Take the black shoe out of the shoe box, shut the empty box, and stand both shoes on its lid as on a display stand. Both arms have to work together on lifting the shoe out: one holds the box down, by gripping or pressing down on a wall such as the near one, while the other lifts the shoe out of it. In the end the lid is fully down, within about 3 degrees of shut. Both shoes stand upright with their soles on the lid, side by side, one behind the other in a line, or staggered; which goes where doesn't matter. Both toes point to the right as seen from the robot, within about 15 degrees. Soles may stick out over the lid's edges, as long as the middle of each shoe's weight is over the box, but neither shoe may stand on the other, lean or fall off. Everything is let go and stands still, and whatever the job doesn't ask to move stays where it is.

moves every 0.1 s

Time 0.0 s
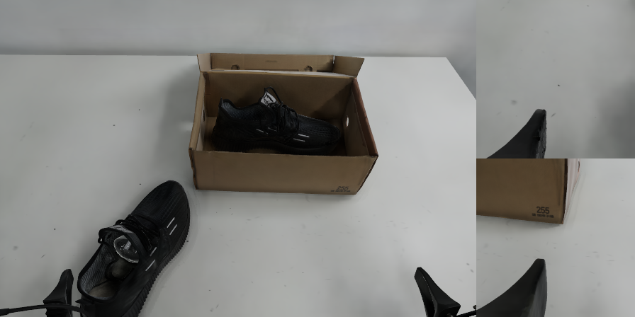C552 R574616297485534593599498516100 L431619293492541591600499509100

R497488502498498496500 L503489503498501499460
R495476505497495493500 L505477506496503499460
R490455511495491487500 L508464511494504498460
R485441516493488483500 L511458513493505497473
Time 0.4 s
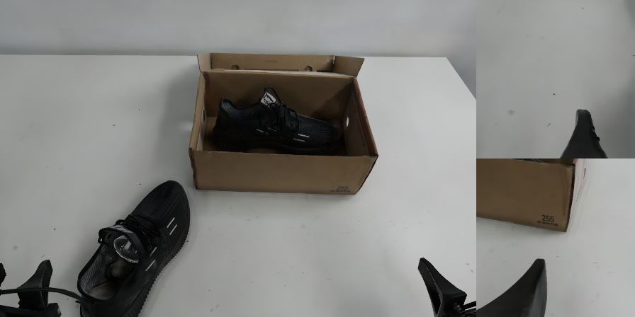C552 R572606298483538591597492522100 L432612295495546589600499507047

R486446518493488482500 L511462514493504497486
R488458518494489484500 L510468514494503497500
R487464522494488484500 L511473516494503497500
R485463527493486483500 L512474517494503498500
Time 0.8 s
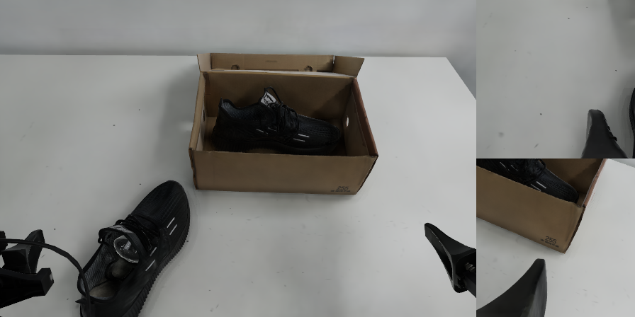C552 R568591304480546587592479533100 L435602300499551586600497503039

R480458540493481481500 L519466530492503498500
R475456551492477480500 L524458541491502499500
R471464561493474481500 L530458553491500500500
R470472567493473481500 L534464558491500500500
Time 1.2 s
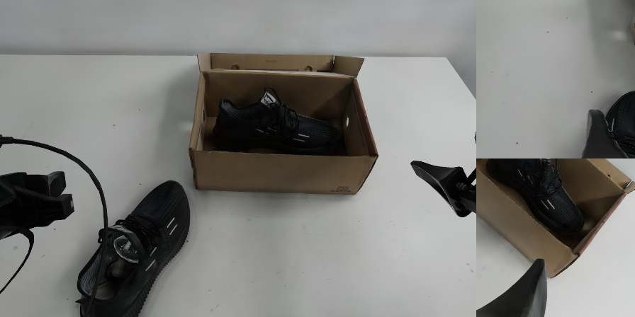C552 R561576319472557577575463554100 L442589312504559580600495499039

R468489571494472482500 L541477559492500501500
R467501572495471483500 L546486560493500501500
R466519570495471485500 L550499558495499502500
R464528565496471487500 L552507556496498502500
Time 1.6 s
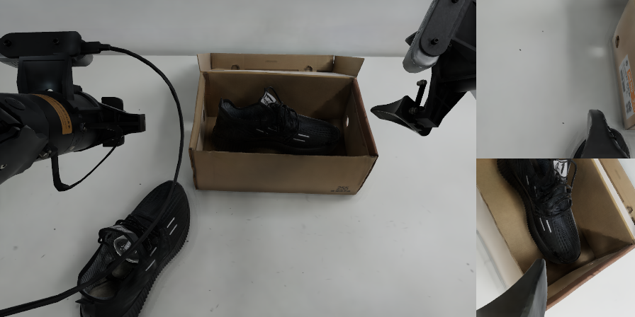C552 R550577347463570561543455578100 L460585336503568573600497499039

R462542557496474490500 L553518551497498502500
R462552550496476492500 L552527548498498502500
R464558537495480494500 L545538540
R466560527495484495500 L539545533500500501500
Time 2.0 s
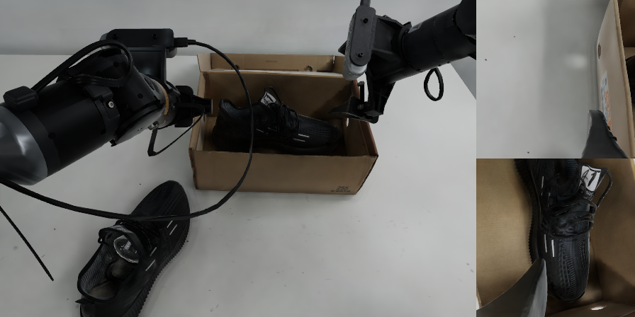C552 R539595363456577546517457589100 L475597351499571570600501501039

R473550515497489497500 L527539523500501500500
R479538510499493499500 L518531515501502499500
R487520506500497500500 L510514508
R492510503 L506505504
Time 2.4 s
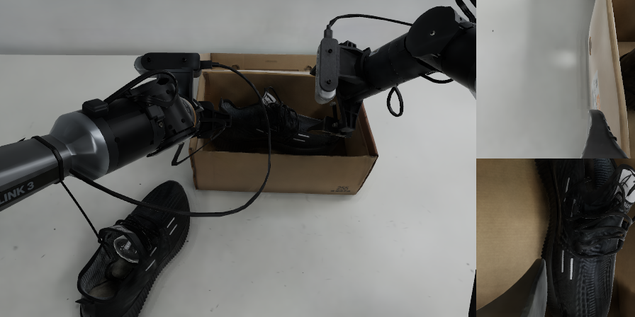C552 R533606366454579540509459591100 L480607355500571570600501500039

R495506501 L503501501
R497504501 L503501500
R497504501 L502501500
R497504501 L502501500
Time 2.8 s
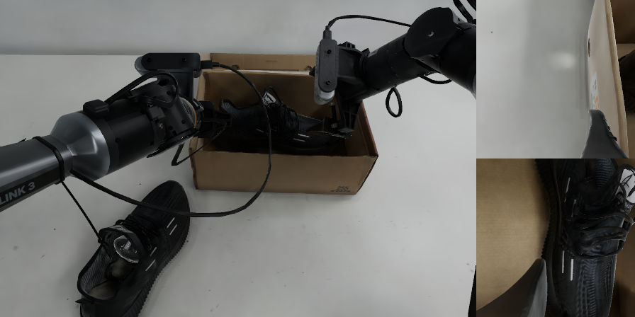C552 R532606366454579540509459591100 L480607356500571570600500500039

R498503501 L502501500
R498502501 L502501500
hold
hold
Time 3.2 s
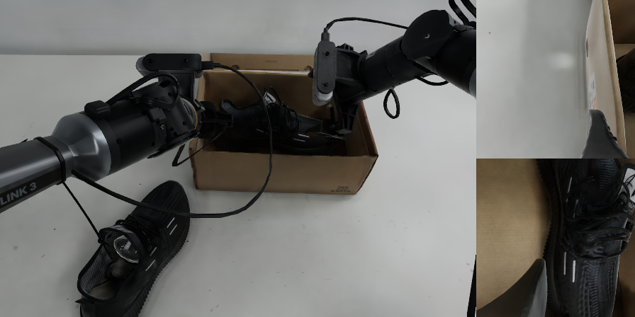C552 R532607366454580540509460591100 L481607356500571571600500499039

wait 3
R493509506 L501505503496501500500
R486520511 L502511506493501500500
R479530517 L503517509491501500500
R476535521 L501520511489500500500
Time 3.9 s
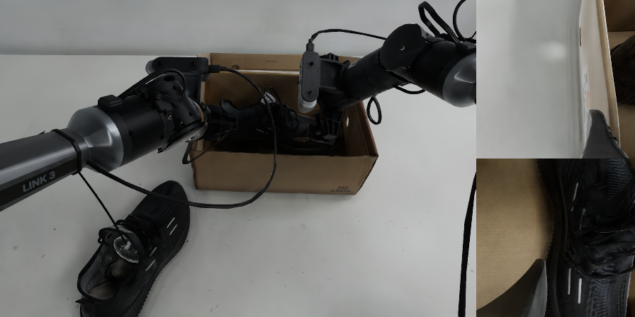C552 R528613368454580539509460591100 L483611357502575566600500497039

R476535522 L498520509490499501500
R478533522 L497520506491499501500
R482527518 L496517504493499501500
R485521516 L496515504494499500500
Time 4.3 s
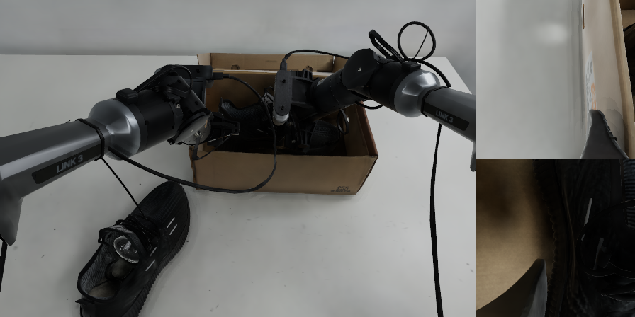C552 R521627375455580539508460591100 L483619359502581558600500497039

R491510510 L496509503496499500500
R496502506 L496503503
R499497503 L497498502
R499495502 L497496502
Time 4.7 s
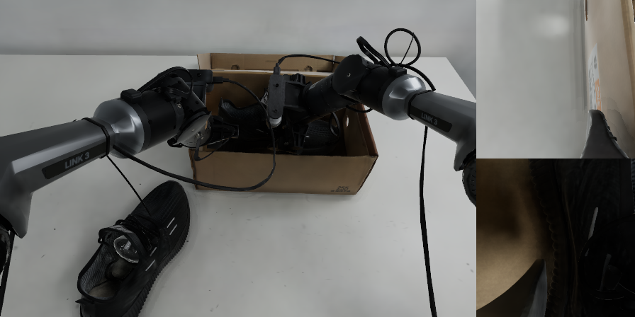C552 R518630377454580539508460591100 L483622359502583556600500497039

R500496502 L497496502
R500497501 L497496502
R500498501 L497498501
L497499500
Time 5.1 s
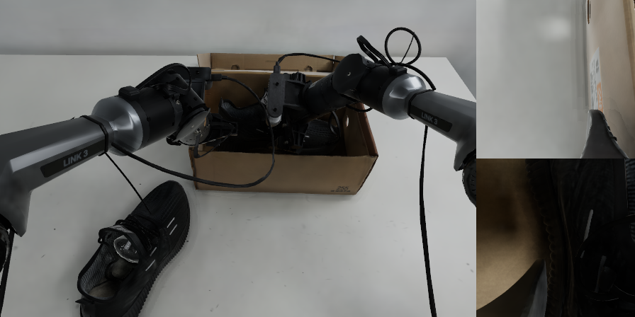C552 R518630377454580539509460591100 L483621359502583556600500497039

hold
hold
hold
hold
hold
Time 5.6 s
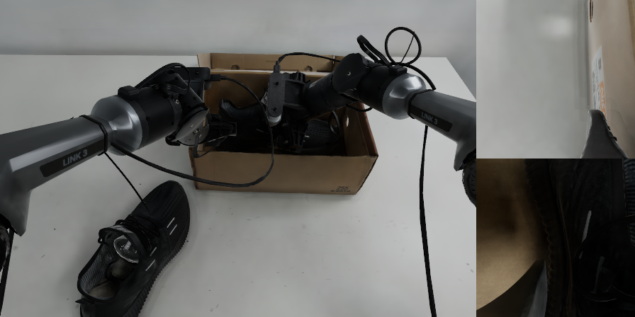C552 R518629377454580540509460591100 L482621359501583555600500498039

R500499500500499500460 L500499500500500500462
R500499500500499500460 L500499500500500500462
R500500499500499500460 L500499501500500500478
R500501498500499500460 L501499501500500500491
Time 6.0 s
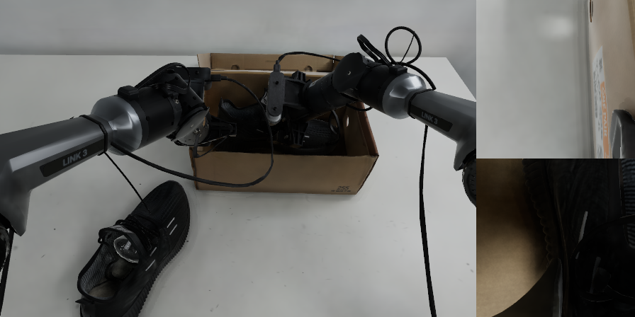C552 R518629377454579540509460591082 L482621359501583555600501497011

R500501498500499500460 L501499500500499499491
R500501499500499500460 L500499501501499499491
hold
hold
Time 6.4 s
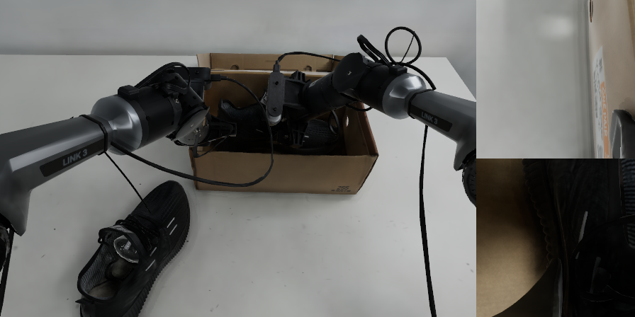C552 R518629377454579540509459591082 L482621359501583555600501497011

hold
hold
R501489498
R502478496
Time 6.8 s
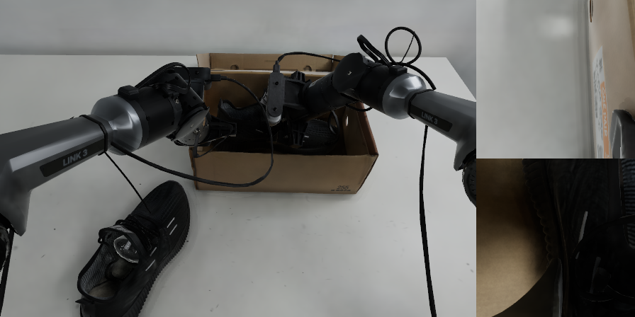C552 R518629377454580539508460591082 L482621359501583555600501497011

R502457495
R502435497
R502415501503502501490
R503404503504503502490
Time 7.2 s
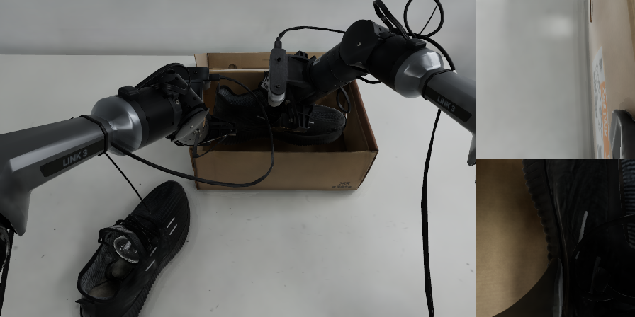C552 R517614375454581535506463593082 L482621359501583555600500499011

R511405497504505502490
R520411490504507501490
R537435479502513500490
R550456470502518500490
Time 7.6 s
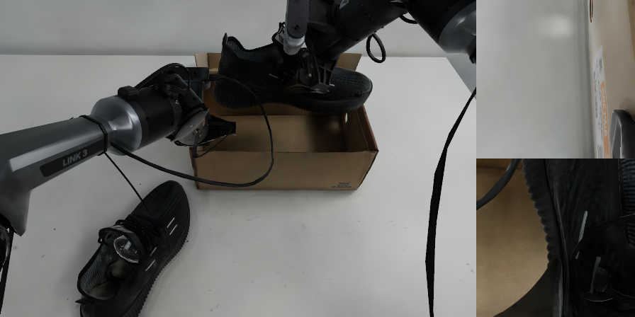C552 R523590370456581539512462592082 L482621360501583556600500498011

R553474458502522501490
R551485451503523501490
R536490444504521501490
R523490438505519501490
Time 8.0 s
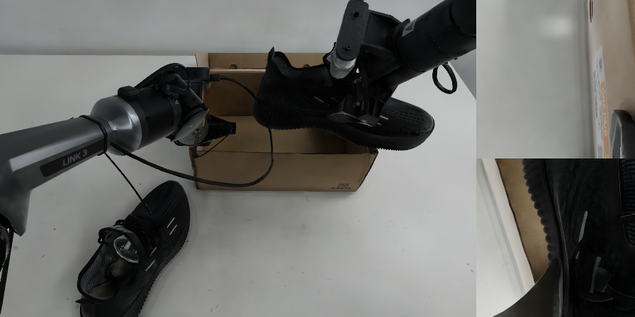C552 R539588349467583545532465588082 L482621360501583556600500498011

R513491435506517501490
R506493432506515502490
R504499437506514502490
R504504443506513502490
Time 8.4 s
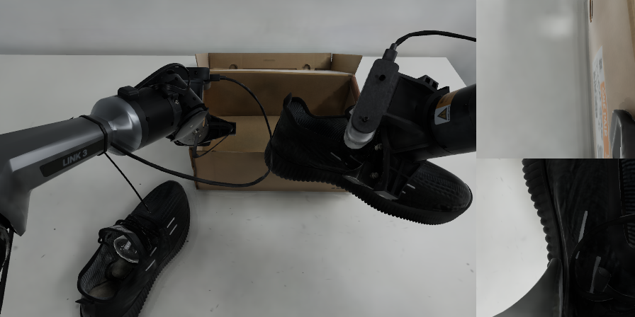C552 R541590323476583550544464582082 L482621360501583556600500498011

R504521456506511502490
R503536467506510503490
R501552484506507503490
R498560497506504504490
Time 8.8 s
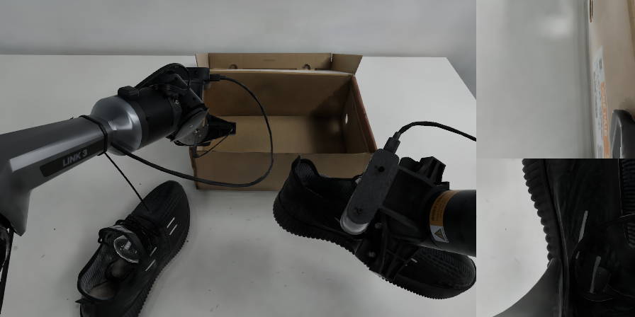C552 R543604310482584552550462578082 L482621360501583556600500498011

R495558505506501504490
R492554508506499504490
R490539508505498504490
R489525507504498504490
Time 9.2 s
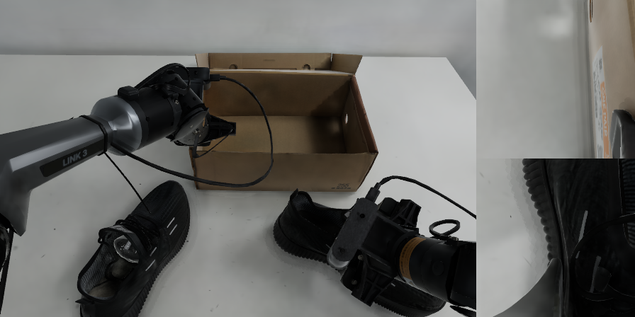C552 R545626310483582555553460575082 L482621360501583556600500498011

R490512506504498504490
R491507505503498503490
R493505504502498502490
R494504504
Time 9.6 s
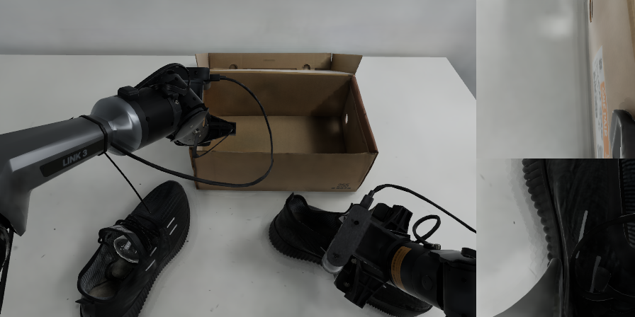C552 R544629311481580557553460574082 L482621360501583556600500498011

R495502503
R495500503
R496500502
R496500502
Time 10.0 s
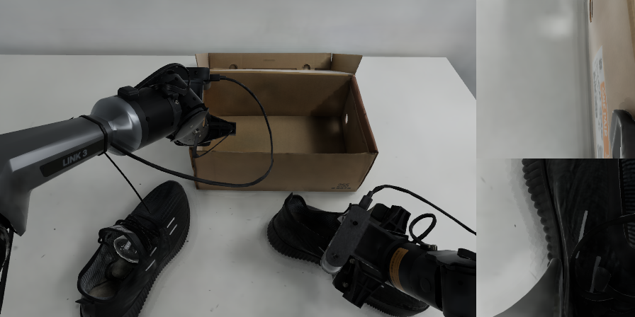C552 R544630311481580557553460574082 L482621360501583556600500498011

R496499502
R496499502
R497499502
R497499502
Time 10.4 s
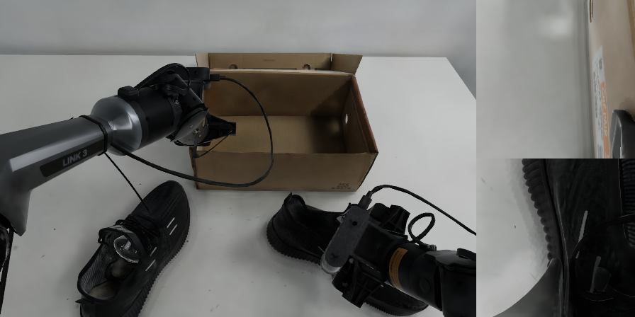C552 R543630311480580557553459575082 L482621360501583556600500498011

R497500501
R498500501
hold
hold
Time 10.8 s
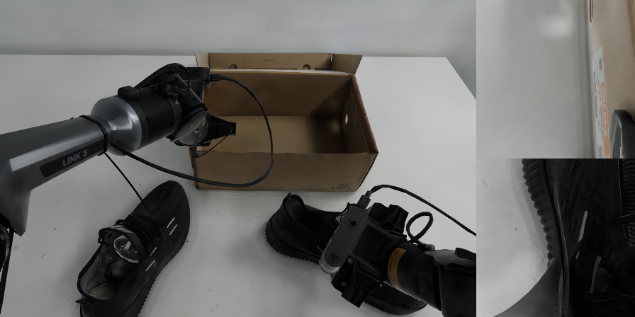C552 R543630311480580557553460575082 L482621360501583556600500498011

hold
hold
hold
R499499500500500500520
R499499500500500500520
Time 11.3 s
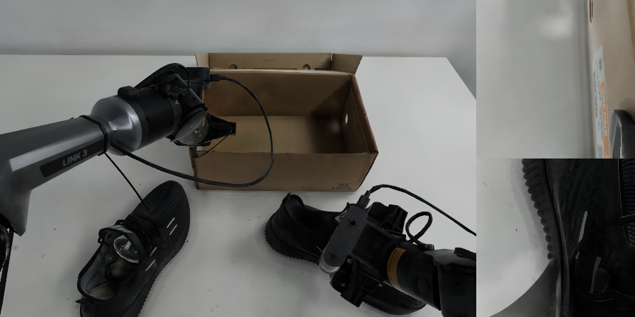C552 R543630312480580557553460575084 L482621360501583556600500498011

R500499500500500500516
R503501499
R504502499
R503502499
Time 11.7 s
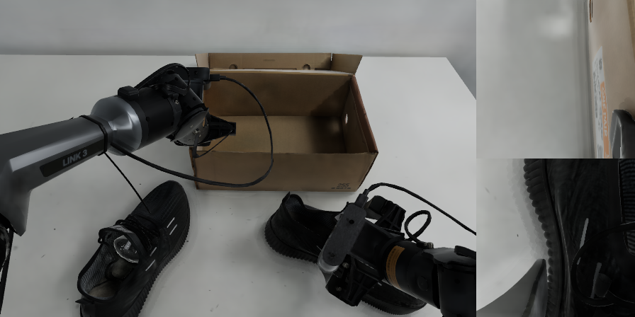C552 R542629312479579557552460575099 L482621360501583556600500498011

R503502499
R503501499
R503501499
R504496496
R504490494
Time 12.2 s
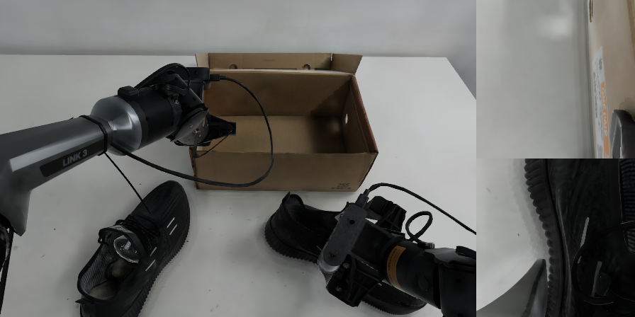C552 R542629311479579557552460575099 L482621360501583556600500498011

R507476486
R508464480
R514453479499505502500
R519449480497510504500
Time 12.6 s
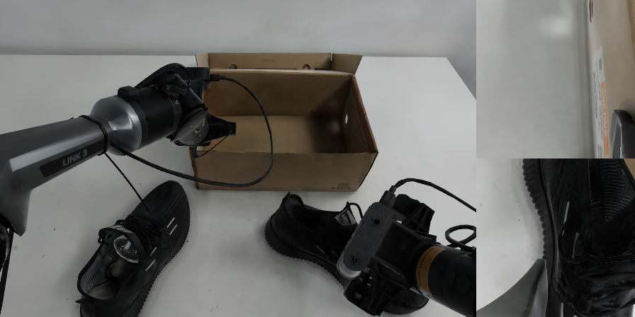C552 R546617306480579558555461573099 L482621360501583556600500498011

R527461495492521508500
R532475508489530511500
R534485520488535514500
R534489525488536515500
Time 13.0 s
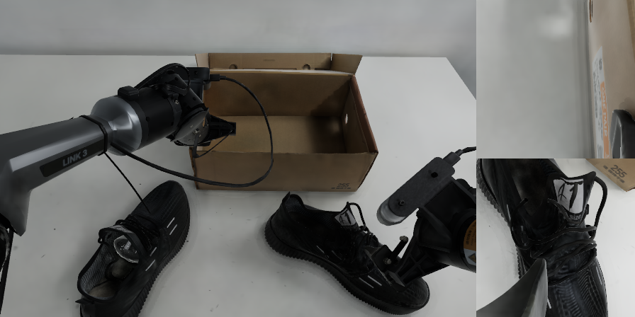C552 R556608308489584554582477553099 L482621360501583556600500498011

R532492531488536516500
R531495534487536517500
R531497540488535520500
R531499545488534522500
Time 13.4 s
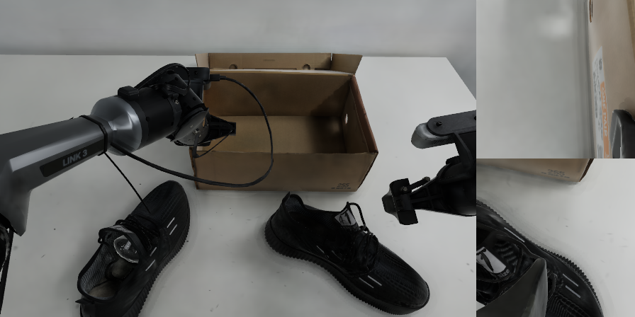C552 R567608320493590544599500515099 L482621360501583556600500498011

R530499552490531525500
R528500557491530527500
R526502564494527531500
R525504569496524533500
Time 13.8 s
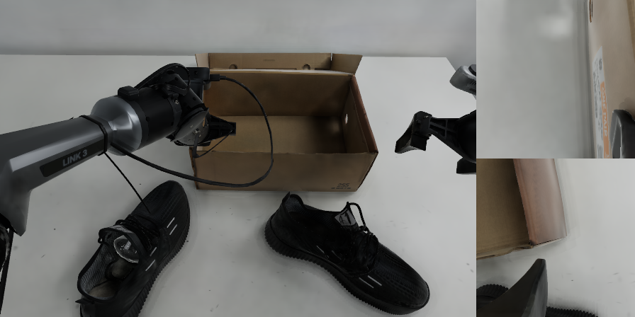C552 R577609340479590538592531478099 L482621360501583556600500498011

R520505574500520536500
R516505577502517537500
R508504579506513538500
R502504580508510539500
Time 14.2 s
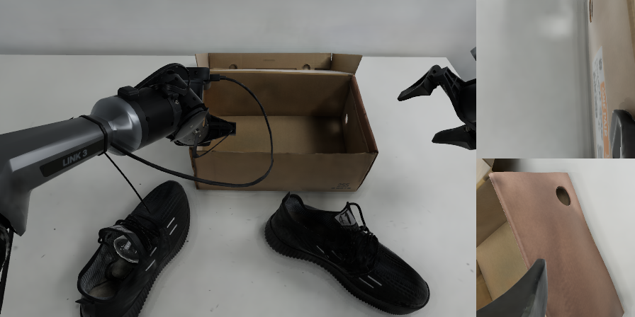C552 R582613367453575546565565461099 L482621360501583556600500498011

R492503579511506540500
R484501578514504540500
R472498572516502540500
R463495567517501539500
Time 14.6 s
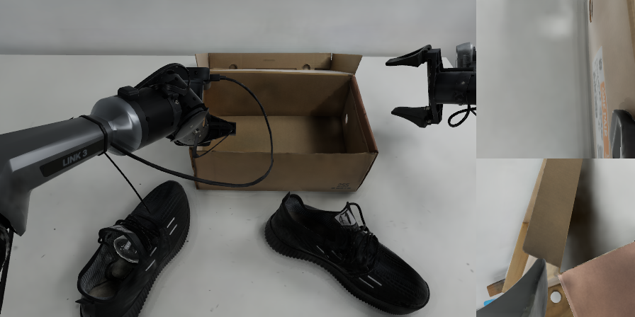C552 R577618393430542558526590466099 L482621360501583556600500498011

R456494554515498531500
R452493543512496522500
R456492531508494513500
R461492525506494508500
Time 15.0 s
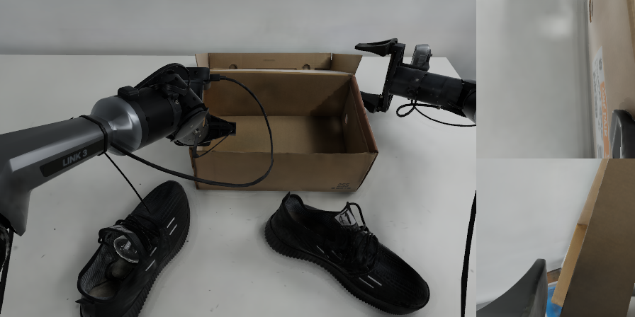C552 R561620408421518559505597477099 L482621360501583556600500498011

R471490518504495506500
R476490515503496505500
R485484509502498503500
R492478505
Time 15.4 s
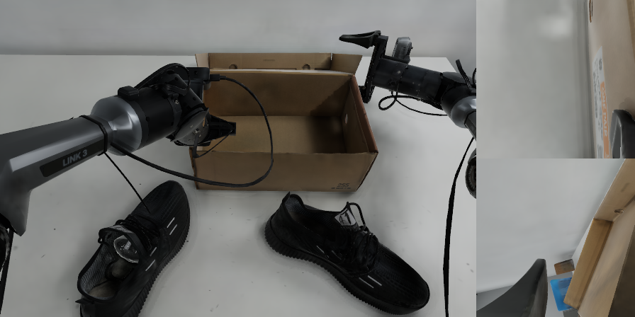C552 R554618412418513557501598479099 L482621360501583556600500498011

R495473502507499497500
R497469502513499493500
R498460507518503490500
R500452512521507487500
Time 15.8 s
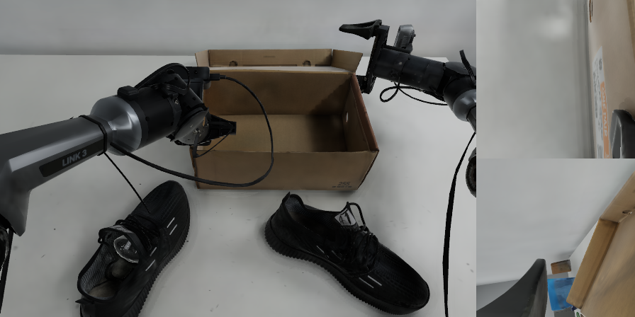C552 R554612413418512557505599487099 L482621360502583556600499498011

R498453508525504484500
R496457502528501482500 L499502499
R496463495530497480500 L499502499
R495466491531496479500 L499502499
